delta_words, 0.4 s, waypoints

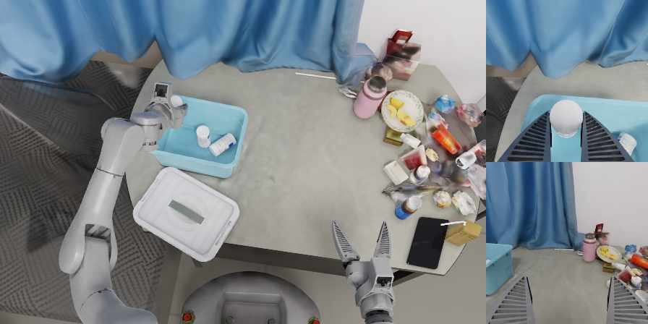R 317 1079 294, 2 34 94, 100 1 -3, 119. L -190 1165 695, 8 75 65, 99 0 -13, 48. Camera 1375, 2 92 40, 100 -2 0

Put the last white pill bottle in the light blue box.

R close 1 L left 1 down 101 near 2 tipnear 6 close 15
